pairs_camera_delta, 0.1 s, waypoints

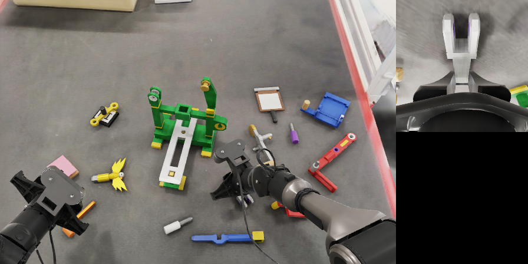R 86 125 850, -25 19 95, -84 45 -31, 18. L -273 111 681, 8 -35 93, -71 -68 -19, 50. Camera 795, 0 -56 -83

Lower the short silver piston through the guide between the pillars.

R: position x=-1 y=+0 z=+0 rotation rx=-0.1 ry=-0.2 rz=+0.0 grip=-18 | L: position x=+23 y=+10 z=+5 rotation rx=+1.9 ry=+2.0 rz=+8.3 grip=-5
